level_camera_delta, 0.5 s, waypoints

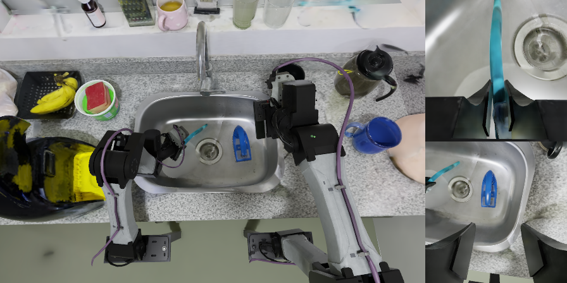R 159 624 266, -12 77 62, 98 0 19, 66. L -135 957 309, 59 56 58, 70 1 -71, 17. Camera 1001, -1 95 32, 100 1 0

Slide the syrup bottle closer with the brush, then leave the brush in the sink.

R500500500500500500501 L507510498501504498483
